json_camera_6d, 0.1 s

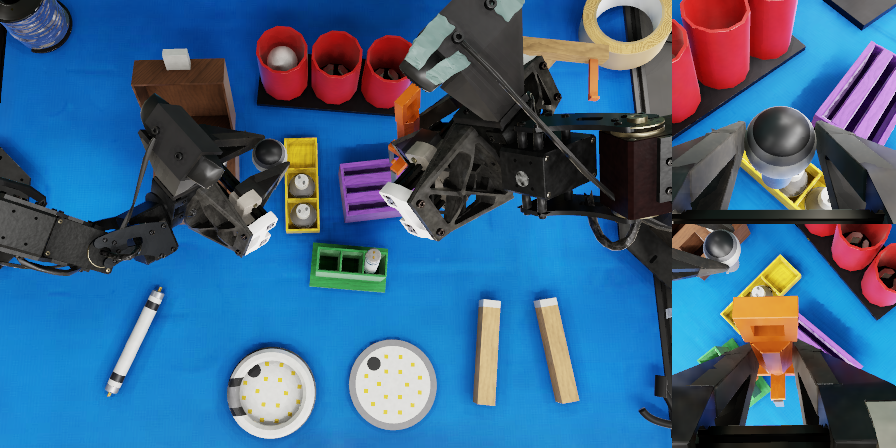R 62 -74 503, -51 -22 83, 66 -72 22, 17. L -72 -74 635, 67 -46 58, 67 71 -21, 35. Camera 757, 4 -17 -98
{"right": {"position": [0.062, -0.074, 0.503], "rotation": [-0.548, -0.663, -0.510, 0.661, -0.717, 0.221], "gripper": 0.017}, "left": {"position": [-0.072, -0.074, 0.635], "rotation": [0.317, -0.527, -0.788, 0.671, 0.712, -0.206], "gripper": 0.035}}

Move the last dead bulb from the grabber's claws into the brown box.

{"right": {"position": [0.146, -0.071, 0.527], "rotation": [-0.396, -0.801, -0.449, 0.874, -0.479, 0.084], "gripper": 0.000}, "left": {"position": [-0.102, -0.082, 0.638], "rotation": [0.087, -0.635, -0.767, 0.904, 0.373, -0.206], "gripper": 0.000}}
